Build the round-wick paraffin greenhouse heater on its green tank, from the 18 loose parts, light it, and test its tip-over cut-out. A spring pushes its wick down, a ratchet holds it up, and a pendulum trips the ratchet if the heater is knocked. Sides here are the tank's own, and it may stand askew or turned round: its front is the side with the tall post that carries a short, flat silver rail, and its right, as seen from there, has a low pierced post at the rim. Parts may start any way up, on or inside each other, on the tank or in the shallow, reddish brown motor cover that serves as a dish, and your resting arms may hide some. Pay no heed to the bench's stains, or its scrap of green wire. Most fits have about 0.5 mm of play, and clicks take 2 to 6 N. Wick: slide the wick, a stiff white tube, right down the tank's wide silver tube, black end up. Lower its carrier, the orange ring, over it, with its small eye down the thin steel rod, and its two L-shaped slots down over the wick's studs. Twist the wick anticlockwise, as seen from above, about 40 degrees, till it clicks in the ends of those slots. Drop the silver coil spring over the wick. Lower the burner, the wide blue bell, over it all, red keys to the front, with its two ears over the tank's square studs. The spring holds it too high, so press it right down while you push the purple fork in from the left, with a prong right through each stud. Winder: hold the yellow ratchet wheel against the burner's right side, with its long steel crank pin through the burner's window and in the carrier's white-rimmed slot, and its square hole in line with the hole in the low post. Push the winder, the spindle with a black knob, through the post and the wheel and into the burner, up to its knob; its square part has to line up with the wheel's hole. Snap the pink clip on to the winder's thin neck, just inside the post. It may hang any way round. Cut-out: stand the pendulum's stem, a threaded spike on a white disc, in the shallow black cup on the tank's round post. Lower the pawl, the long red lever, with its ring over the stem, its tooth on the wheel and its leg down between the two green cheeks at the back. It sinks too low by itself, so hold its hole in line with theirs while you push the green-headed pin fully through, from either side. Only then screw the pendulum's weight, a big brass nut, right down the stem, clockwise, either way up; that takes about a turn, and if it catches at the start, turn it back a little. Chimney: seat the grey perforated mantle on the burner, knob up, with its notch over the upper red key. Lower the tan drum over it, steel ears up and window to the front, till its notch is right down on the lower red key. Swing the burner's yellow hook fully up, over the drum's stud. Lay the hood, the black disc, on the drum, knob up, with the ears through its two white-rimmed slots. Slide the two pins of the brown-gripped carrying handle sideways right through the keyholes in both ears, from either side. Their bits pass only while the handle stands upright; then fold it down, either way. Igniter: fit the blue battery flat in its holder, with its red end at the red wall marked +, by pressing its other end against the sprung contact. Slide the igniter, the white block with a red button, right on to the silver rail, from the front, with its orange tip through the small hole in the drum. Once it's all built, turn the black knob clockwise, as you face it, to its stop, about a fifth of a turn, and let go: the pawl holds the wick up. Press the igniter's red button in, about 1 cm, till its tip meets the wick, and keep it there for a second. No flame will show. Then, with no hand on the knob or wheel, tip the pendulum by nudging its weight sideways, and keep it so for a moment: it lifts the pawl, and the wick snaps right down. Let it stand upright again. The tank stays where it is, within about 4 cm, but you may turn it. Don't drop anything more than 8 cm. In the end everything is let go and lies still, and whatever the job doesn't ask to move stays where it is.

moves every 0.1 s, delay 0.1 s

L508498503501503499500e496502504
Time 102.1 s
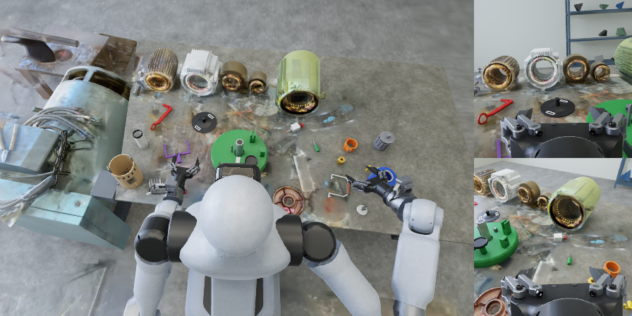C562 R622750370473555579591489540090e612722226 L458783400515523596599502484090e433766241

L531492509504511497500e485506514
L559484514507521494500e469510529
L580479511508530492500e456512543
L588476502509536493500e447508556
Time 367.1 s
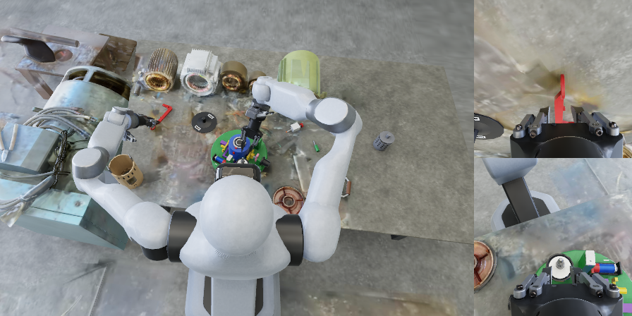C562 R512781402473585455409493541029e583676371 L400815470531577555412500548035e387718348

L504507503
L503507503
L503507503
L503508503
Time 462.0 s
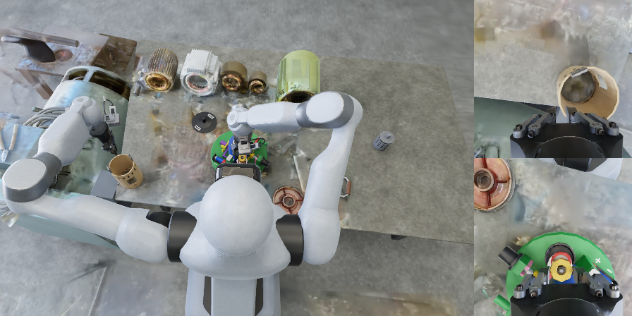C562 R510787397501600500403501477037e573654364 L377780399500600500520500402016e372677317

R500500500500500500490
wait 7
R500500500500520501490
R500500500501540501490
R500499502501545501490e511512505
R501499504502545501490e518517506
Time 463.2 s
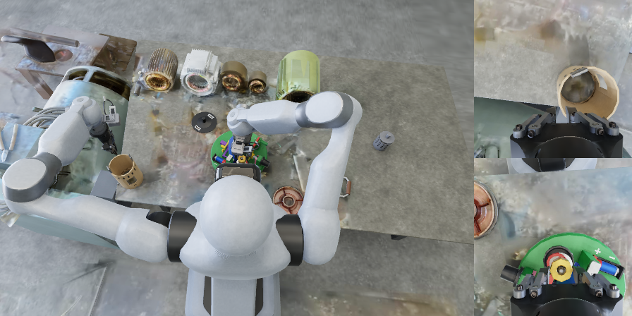C562 R510787398500600501403500524037e574656365 L377780399500600500520500402016e372677317

R500501501501545502490
R500502501501544502490
R501503502501545502490
R502503503501545501490
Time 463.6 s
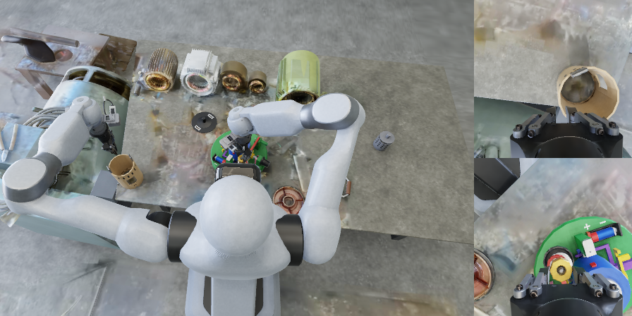C562 R510787399499600503434497575037e578660366 L377780399500600500520500402016e372677317

R500502502501545502490
R500501502501545502490e454453483
R506500503501530499490e461462486
R507499504502515498490e479481492
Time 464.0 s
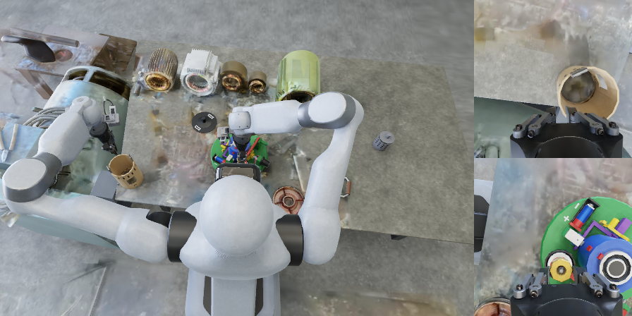C562 R510788400497600503487496599037e574656365 L377780399500600500520500402016e372677317

R506499504502502498490
R503501502
R500500500
hold
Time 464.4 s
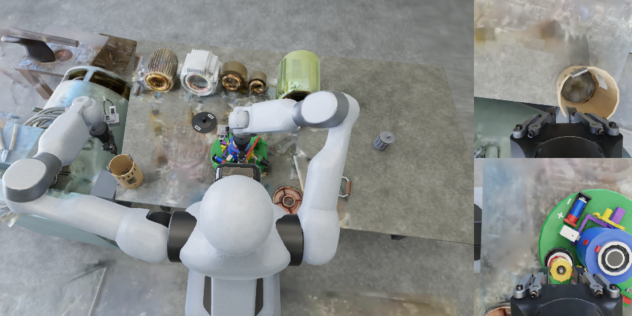C562 R511787401499600505494495600037e569652363 L377780399500600500520500402016e372677317

hold
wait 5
R500500500500500500514
R500500500500500500510
R500500500500500500508
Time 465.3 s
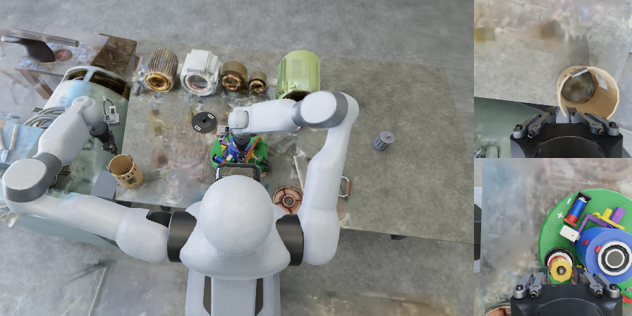C562 R511787401499600505494495600041e569651363 L377780399500600500520500402016e372677317

hold
hold
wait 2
R500500500499477500500
R500500500499455499500
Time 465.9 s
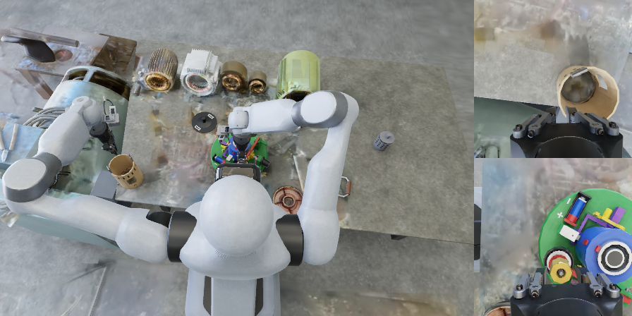C562 R511788401498600505486495599046e568651363 L377780399500600500520500402016e372677317

R503500500499450497500
R503499500499450497500
R503499501499450497500e508506503
R502499501500450497500e516511507
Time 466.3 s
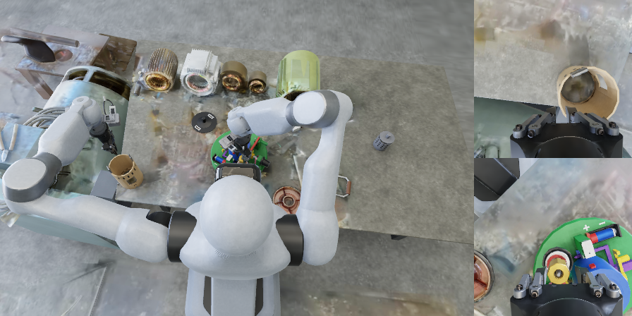C562 R510787399500600502416499554046e564648361 L377780399500600500520500402016e372677317

R497501499498451499500
R498501497498450498500
R500501500499450498500e517513506
R500500499499450498500e526520509
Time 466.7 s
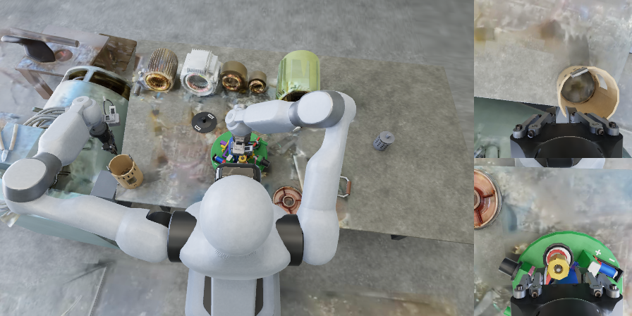C562 R510788397502600501401502489046e568651363 L377780399500600500520500402016e372677317

R498501497498450499500
R497501496497450499500
R498501497498473500460
R499500499499495500460
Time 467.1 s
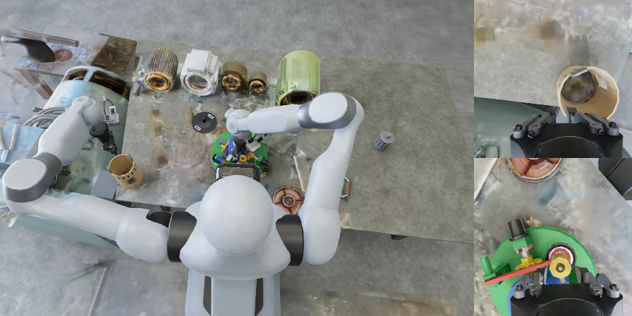C562 R511788395504600501432503427041e575657365 L377780399500600500520500402016e372677317

R499500499500500500464
R499500499500500500464e503503501
R499500499500500501464e504504501
hold
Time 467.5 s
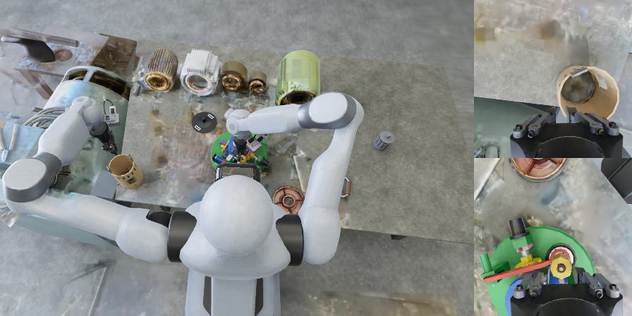C562 R512788395504600501434503425037e575657365 L377780399500600500520500402016e372677317

hold
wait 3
R499500500500523501490
R499502500501545502490
R499501500501551501490
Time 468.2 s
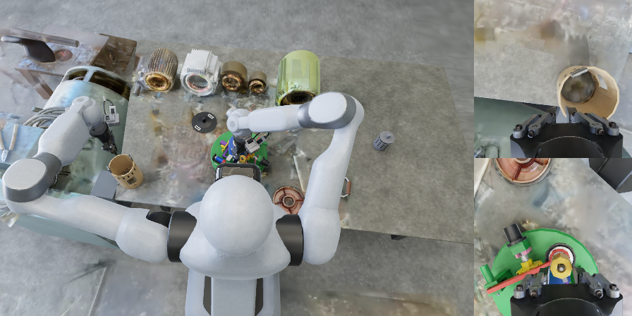C562 R511788396502600501417502444037e575656365 L377780399500600500520500402016e372677317

R500500499501551501490e505507503
R499499499501550502490e516516507
R498501498500550503490
R497501498500550503490
